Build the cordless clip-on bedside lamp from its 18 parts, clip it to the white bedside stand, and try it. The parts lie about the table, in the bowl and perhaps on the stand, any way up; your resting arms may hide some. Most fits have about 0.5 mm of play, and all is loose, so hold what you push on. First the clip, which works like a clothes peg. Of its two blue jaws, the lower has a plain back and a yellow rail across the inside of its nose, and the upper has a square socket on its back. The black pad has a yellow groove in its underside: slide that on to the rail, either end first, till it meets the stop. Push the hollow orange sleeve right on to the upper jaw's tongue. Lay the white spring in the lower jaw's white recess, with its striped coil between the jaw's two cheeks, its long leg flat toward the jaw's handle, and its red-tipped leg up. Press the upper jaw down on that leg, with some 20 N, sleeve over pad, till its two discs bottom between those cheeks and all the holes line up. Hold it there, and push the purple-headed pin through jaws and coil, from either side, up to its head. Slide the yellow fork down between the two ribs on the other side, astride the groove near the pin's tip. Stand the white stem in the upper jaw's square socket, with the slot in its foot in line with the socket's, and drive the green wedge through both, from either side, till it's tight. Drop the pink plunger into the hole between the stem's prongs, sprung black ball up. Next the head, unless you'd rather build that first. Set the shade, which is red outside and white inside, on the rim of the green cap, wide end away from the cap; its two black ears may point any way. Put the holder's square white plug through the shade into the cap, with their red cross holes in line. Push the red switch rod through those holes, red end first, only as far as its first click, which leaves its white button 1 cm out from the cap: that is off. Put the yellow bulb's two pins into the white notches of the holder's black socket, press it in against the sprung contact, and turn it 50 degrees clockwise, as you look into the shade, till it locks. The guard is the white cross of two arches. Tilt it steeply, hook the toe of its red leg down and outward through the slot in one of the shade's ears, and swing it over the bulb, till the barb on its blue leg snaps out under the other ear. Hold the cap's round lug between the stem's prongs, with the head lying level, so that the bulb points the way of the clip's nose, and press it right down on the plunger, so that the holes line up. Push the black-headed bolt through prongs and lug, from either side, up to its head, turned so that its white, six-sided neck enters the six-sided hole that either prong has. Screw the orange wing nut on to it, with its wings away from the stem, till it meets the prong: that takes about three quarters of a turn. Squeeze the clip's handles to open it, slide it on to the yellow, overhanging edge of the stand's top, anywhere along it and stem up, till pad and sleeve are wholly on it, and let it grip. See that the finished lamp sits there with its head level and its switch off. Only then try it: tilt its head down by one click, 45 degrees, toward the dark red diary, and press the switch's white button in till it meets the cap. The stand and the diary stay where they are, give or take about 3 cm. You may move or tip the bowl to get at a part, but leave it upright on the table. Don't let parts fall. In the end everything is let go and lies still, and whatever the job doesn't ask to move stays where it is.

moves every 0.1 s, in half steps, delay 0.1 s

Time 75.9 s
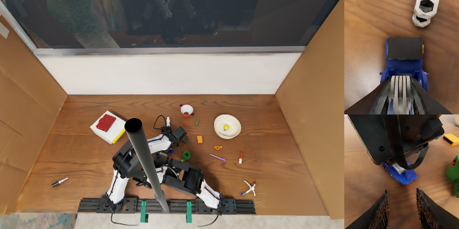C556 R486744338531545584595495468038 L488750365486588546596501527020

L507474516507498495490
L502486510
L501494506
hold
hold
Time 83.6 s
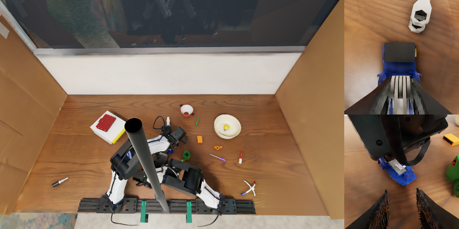C556 R486744338531545584595495468038 L488749365487585550597499526020

L495512496
L498506499
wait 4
L499500502497500500490
L496500502497498500490
hold
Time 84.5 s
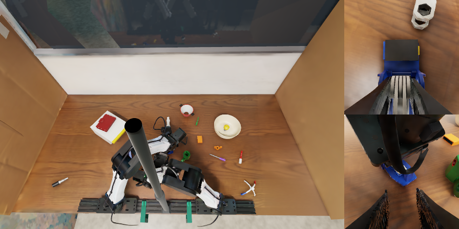C556 R486744338531545584595495468038 L488750365486586549597501526020

L497498503
L497496503
L497496503
L502496504
L505494504
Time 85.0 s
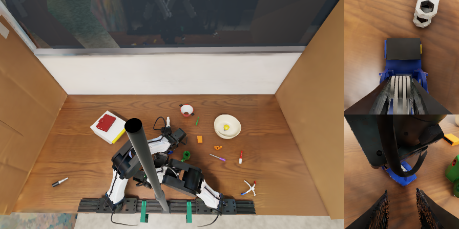C556 R486744338531545584595495468038 L487751364485586549597502526020

L506494505
L505494504
L503498503
hold
hold
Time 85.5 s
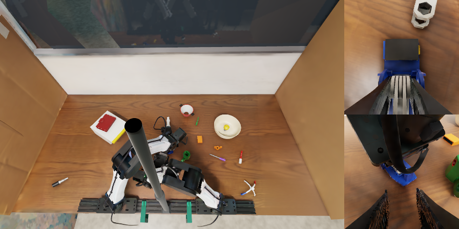C556 R486744338531545584595495468038 L488750365486586549597502525020

L502498501498498499490
hold
hold
hold
hold
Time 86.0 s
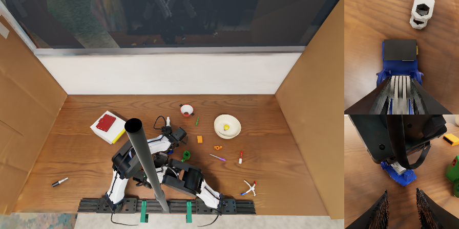C556 R486744338531545584595495468038 L488750365486587548597501526020

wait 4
L500504503
L502508504
L500510503498500499490
L500510503
L500508503
L500508503
L502508501
L502508501
L502508501
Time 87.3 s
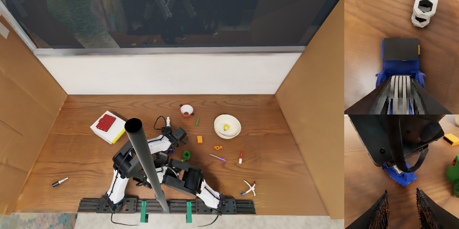C556 R486744338531545584595495468037 L488751365486587547596501526020

L500508500
L498508499
L498508496
L498508496
L498508496
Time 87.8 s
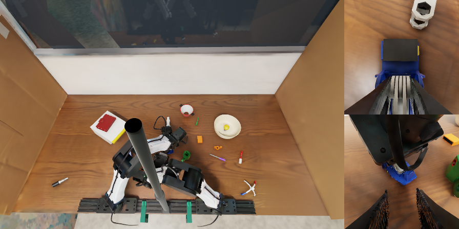C556 R486744338531545584595495468037 L488751366486587548596500527020

L498508496
L497492497496500499490
L494478501494498498490
L492470501487496497490
L495464503484496495490
L504466508492498491490
L508472509499498492490
L507478503
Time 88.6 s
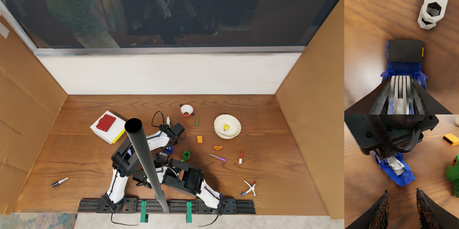C556 R486744338531545584595495468037 L486750365487591538596501529020

L506476505
L505476507
L505476507
L505478507
L502482504
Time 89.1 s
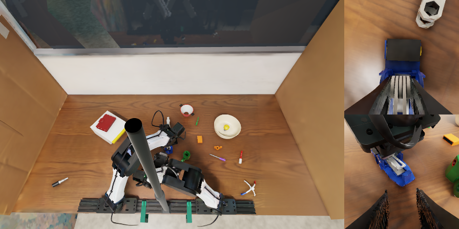C556 R486744338531545584595495468037 L487749365488592538596501529020

L502484504
L502484504
L502484504
L502486504
L502488501
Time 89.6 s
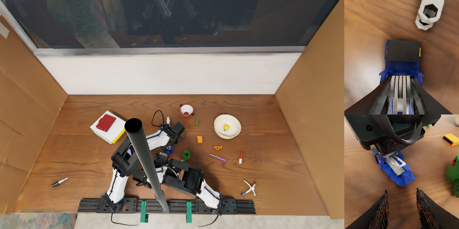C556 R486744338531545584595495468037 L487748366488591539596501529020

L502492501
L500496500
hold
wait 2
L504504498504504501490
L507508498509506502490
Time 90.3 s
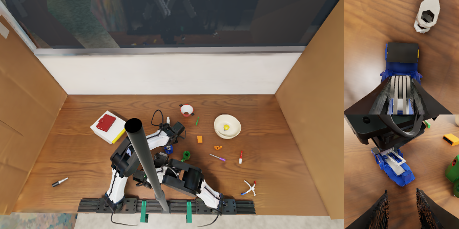C556 R486744338531545584595495468037 L487747366488591540596500529020

L501514496510506503490
L496522486507508508490
L495526483505510509490
L497526485507510511490
L496520486505508509490
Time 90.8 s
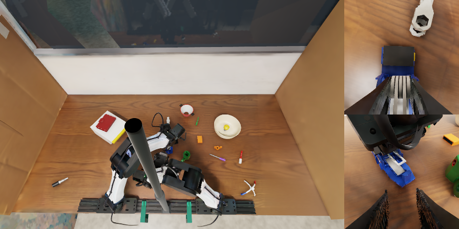C556 R486744338531545584595495468037 L488748367489588547596497528020

L496516486501506508490
L496512489499506507490
L496512489499506504490
L497512488499506504490
L497514488497504503490
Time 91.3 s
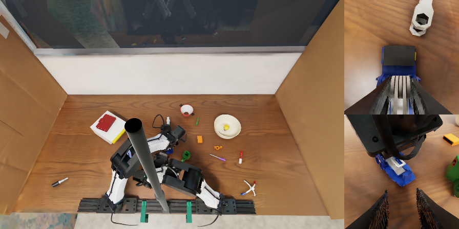C556 R486744338531545584595495468037 L487749367488586549597499526020

L499510492
L501506496
L500506497
L500506497
L500504497
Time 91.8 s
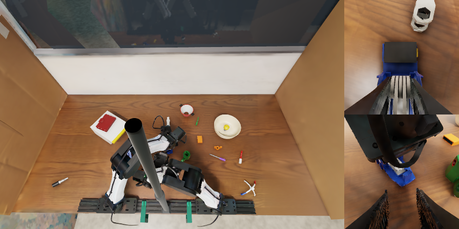C556 R486744338531545584595495468037 L487750366488586549597500525020

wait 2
L496492502498498499490
L489482504497494497490
L492488504497496500490
L501492506
L508498506503500497490
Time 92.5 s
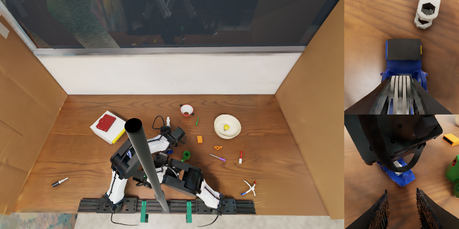C556 R486744338531545584595495468037 L486750365486587547597502525020

L508504506
L506504505
L502506501
L500506500
L500506500
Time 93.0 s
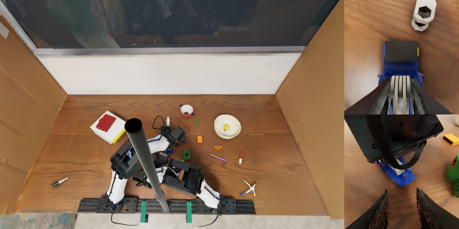C556 R486744338531545584595495468037 L487749365487587548597500525020

L500506500
L500506500
L500506500
L500506500
L500506500
L500506500
L500506500
L500504500
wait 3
L500504500
L500508500
L500512500
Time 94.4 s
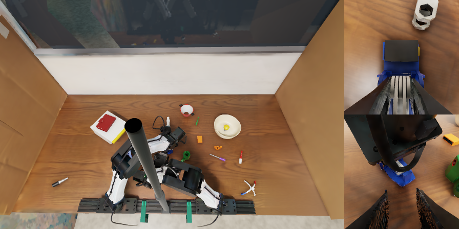C556 R486744338531545584595495468037 L487750366487587549597500525020

L498514499
L497512497
L495510496
L494510495
L495510496
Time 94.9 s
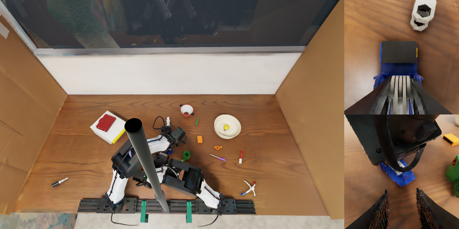C556 R486744338531545584595495468037 L488751366488586549597499525020

L495510493
L495510493
L494510495
L495510493
L495510493
L490488497496498502490
L484466500496494499490
L488464503497494500490
L497464507501496496490
L504464511503496493490
L506464512503498493490
L506464512503498493490
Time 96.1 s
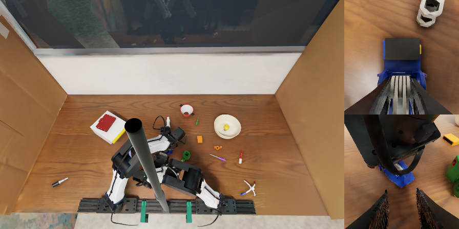C556 R486744338531545584595495468037 L486751364485587546596503526020

L506464512503498493490
L504466514506498492490
L506468515506498492490
L503478512507498495490
L502490507
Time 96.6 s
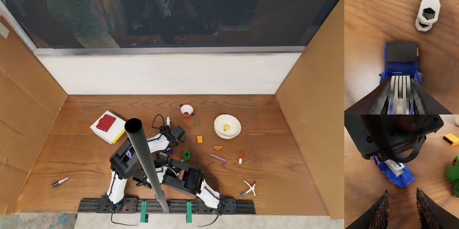C556 R486744338531545584595495468037 L487747366487587547596500527020

hold
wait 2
L501506498
L501512496
L501514493503502503490
L499522489
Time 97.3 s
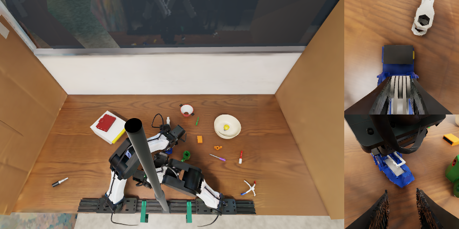C556 R486744338531545584595495468037 L488746367488586549596497528020

L492528481501502508490
L489530481498502509490
L489526481498500509490
L493524484498502509490
L494524482497502507490
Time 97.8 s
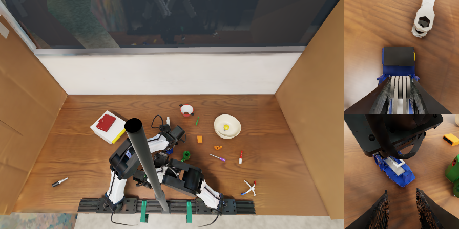C556 R486744338531545584595495468037 L487747367488586550596497528020

L494524482497502507490
L494524482497502507490
L494524482497502507490
L497520485497502507490
L498516490498502506490
